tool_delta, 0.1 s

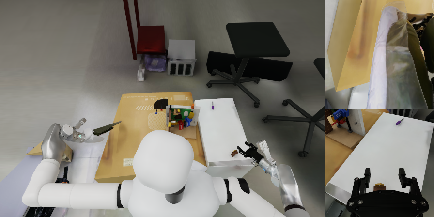R 461 1103 481, -44 38 81, 88 1 47, 52. L -406 1137 527, 47 86 21, 83 -51 23, 70. Camera 1250, -1 83 56, 100 1 0

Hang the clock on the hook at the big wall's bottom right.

R498500499500500500501 L500500500500500500500
